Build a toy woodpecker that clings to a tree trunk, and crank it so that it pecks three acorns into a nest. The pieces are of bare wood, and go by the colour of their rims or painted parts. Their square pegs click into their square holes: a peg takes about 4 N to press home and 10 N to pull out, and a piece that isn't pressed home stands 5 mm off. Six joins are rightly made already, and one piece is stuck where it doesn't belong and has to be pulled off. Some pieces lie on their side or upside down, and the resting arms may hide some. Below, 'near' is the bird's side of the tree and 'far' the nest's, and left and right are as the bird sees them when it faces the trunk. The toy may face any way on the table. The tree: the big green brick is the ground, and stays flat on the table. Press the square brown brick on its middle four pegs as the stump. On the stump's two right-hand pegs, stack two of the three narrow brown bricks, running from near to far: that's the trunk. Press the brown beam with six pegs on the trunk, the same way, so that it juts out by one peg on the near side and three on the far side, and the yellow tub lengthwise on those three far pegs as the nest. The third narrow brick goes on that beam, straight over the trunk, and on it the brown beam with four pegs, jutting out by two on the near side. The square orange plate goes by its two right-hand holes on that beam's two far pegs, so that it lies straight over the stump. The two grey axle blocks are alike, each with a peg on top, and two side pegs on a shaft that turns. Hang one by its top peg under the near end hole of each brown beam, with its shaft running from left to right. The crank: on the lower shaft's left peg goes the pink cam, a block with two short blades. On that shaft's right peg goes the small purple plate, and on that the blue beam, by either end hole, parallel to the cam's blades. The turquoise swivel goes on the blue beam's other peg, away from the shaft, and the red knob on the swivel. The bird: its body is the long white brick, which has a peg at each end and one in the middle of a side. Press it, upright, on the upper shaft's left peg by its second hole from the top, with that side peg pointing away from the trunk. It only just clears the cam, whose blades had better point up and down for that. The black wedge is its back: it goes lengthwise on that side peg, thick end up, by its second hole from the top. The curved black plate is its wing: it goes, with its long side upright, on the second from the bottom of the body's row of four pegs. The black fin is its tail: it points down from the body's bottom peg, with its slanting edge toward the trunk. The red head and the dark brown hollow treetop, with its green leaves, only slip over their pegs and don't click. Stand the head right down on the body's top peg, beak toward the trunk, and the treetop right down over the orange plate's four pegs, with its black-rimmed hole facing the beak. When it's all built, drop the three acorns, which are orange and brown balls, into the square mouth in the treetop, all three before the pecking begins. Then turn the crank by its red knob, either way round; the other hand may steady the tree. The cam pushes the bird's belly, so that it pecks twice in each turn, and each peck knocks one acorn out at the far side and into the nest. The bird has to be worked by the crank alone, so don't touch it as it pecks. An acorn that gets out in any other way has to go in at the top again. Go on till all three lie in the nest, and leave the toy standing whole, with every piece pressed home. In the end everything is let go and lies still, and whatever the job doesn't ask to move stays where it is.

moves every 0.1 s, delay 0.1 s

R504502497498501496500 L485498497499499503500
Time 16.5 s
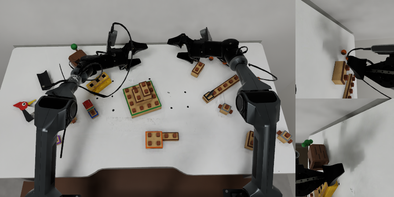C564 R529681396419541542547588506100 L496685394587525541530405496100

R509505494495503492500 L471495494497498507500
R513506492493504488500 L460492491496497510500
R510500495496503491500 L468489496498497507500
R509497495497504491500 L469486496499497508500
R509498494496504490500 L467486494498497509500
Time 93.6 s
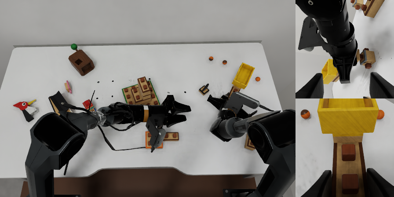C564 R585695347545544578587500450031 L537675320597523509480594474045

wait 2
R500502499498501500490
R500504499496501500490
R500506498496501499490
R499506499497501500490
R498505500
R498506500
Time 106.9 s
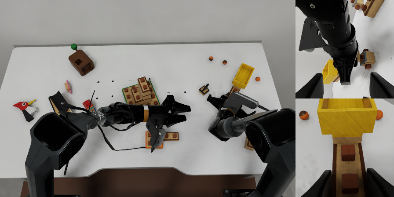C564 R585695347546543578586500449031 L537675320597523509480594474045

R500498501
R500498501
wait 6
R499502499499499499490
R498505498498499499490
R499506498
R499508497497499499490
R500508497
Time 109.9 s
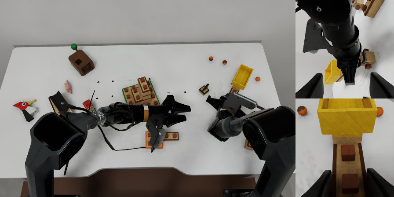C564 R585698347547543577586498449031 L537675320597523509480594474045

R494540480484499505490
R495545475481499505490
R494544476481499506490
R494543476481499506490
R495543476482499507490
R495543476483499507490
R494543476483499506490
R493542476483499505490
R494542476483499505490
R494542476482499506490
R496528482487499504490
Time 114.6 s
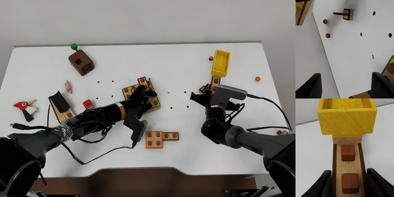C564 R561676346522539589597503474031 L506673334570549552467587464051

R462488503499488502490 L473504510498489507500
R461489503499488501490 L472505509497488507507
R457488503499487501490 L470505510497487508506
R451486502500486501490 L466504512497486508500
R461489502500489501490 L473504509497489506500
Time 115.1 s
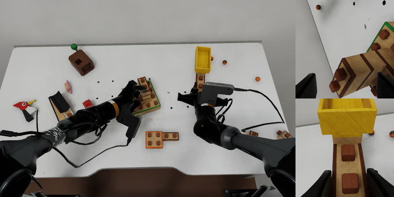C564 R547671347508539592599503490031 L496673338556555562465583457059

R460489502500489501490 L473504509496489506506
R457490502499488501490 L471502510496488507506
R451489502499486501490 L468501513495486507500
R459494501498488500490 L475500511496488505500
R458497501498488500490 L473501511495487504507
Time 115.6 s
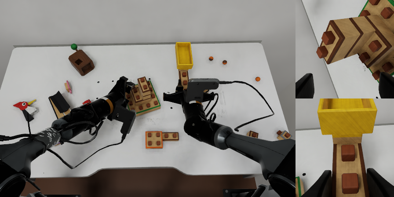C564 R533666347495538592600503504031 L486674342541563566464578448064

R455497501498488499490 L470501511494486504507
R452496501499487499490 L467501512493485505500
R449496500499487499490 L462501514491483506506
R448498500499487499490 L458502515489481507506
R460500500498490500490 L468503511491486505500
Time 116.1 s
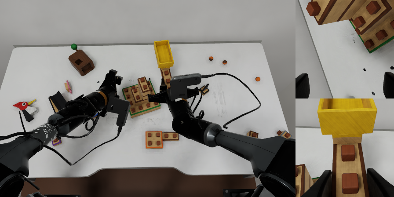C564 R518664348483538591598501518031 L474673347523570567470571436074

R462502500498490500490 L466507510489485505506
R462504500498490500490 L462510511487484505506
R462509500498490498490 L456512513484481504509
R463514499497491497490 L453512514483480504506
R473518499497493498490 L454514513482480502508
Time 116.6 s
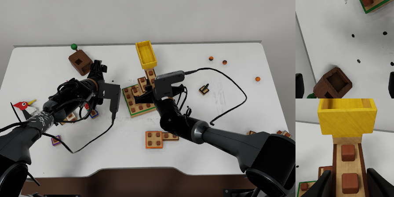C564 R505665348475539589596500527031 L459673353504580559483559421085

R482520499498495499490 L455515512481481501506
R488514499498496500490 L455516512481481500500
R490508499499497501490 L456517511481482499500
R492504499 L469514506486488499500
R493504499 L470516505486489497500
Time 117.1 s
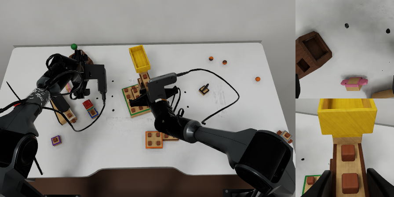C564 R501669348473541587595499530031 L442677359491591540506540409092

R493504499 L467517507485488496500
R493504499 L472515506487490496500
R494503499 L469518506486489495500
R494501499 L467521506486489494500
R496499499 L473520505488491495500
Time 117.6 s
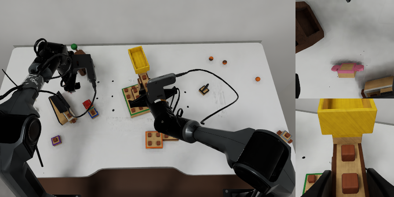C564 R501671348472541587595498531031 L430681364491597524523526406092

R497498500 L474522503488492495500
R498498501 L477522503488493495500
L482520503490495495500
L486521500490497495500
L489520498491498495500
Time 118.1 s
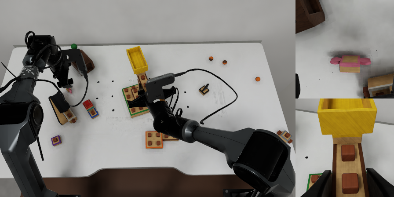C564 R500670348471541586595499532031 L420688367495599511535512407092

L492519498492498496500
L494516497493498496500
L496514497495499497500
L497514496495500498500
L498514496496500498500
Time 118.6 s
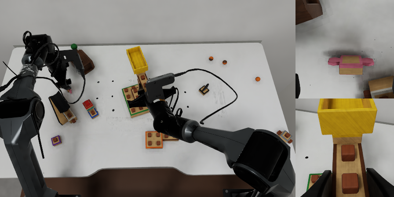C564 R500670348471541586595499532031 L418693368499600505538505408092

L498514496496500499500
L499513496496500499500
L498510497496500499500
L498508497497500499500
L498505496
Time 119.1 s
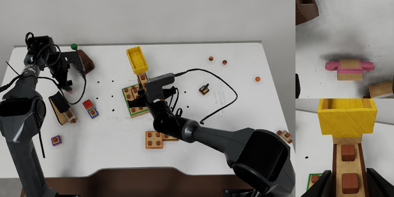C564 R500670348471541586595499532031 L418697368499600502538503408092

L498505496
L498505496
L498505496
L499504496
L499503498
L500502499
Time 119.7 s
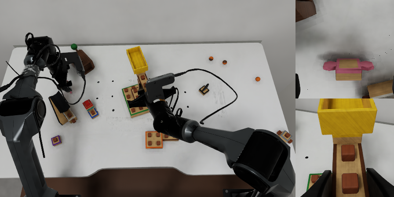C564 R500670348471541586595499532031 L417697367500600501538501408092

hold
hold
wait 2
R499500504 L500508500
R499500507 L500515499
R499500506 L500515499
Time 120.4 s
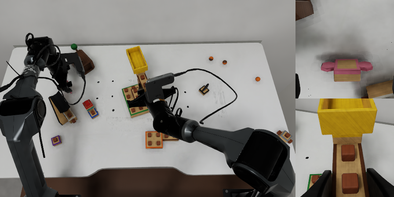C564 R499670348471541586595499532031 L418699366500600500538500407092

R500501504 L500518500
R501502503 L499517501
R501502502 L499516501
R502501502 L499512501
R502500502 L500510501
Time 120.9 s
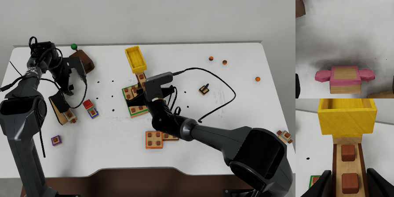C564 R498671349470542586594499533031 L417704366500600499538499407092

R502500502 L500510501
R502500501 L500511500
L500513500
L500512500
L500509500500500500460
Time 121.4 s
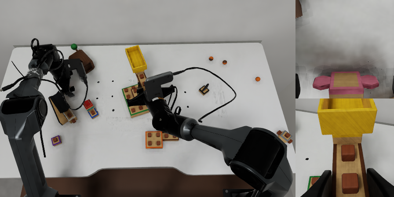C564 R499671349471541586595499533031 L417707366500600499538499407092

L500506500500500500460
L500504500500500500460
L500503500501500500460
L500502501501500500460
L500502500501500500460
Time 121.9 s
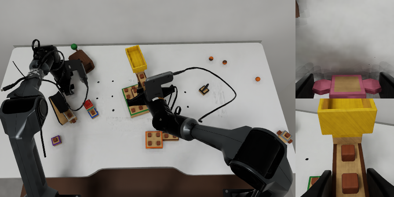C564 R499671349471541586595499533031 L417708366500600499538499407063

L500502500
L500502500
L500502500
L500502500
L500502500
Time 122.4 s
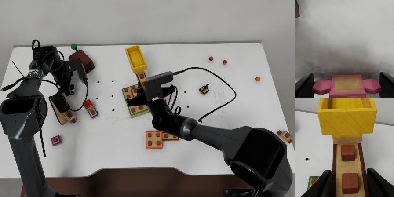C564 R499671349471541586595499533031 L417708366500600500538500407063

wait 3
R501500500 L500488500501500501490
R501499501 L500475500502499502490
R501501501499500499490 L498468501507494506490
R501502500 L495463503513491510490
L492465506517488513490
L491468509520488513490
